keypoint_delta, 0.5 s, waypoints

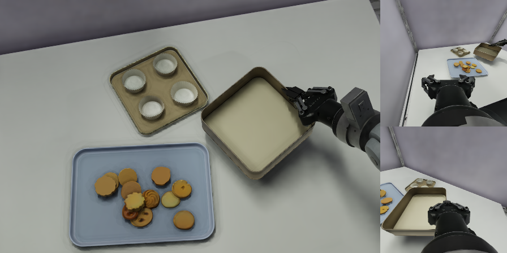R 204 898 494, -49 55 68, 76 -11 64, 2. L -292 842 98, 5 60 80, 100 -1 -5, 102. Camera 1005, 0 91 41, 100 0 0

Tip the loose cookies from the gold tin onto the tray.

R521554479511496512507501503
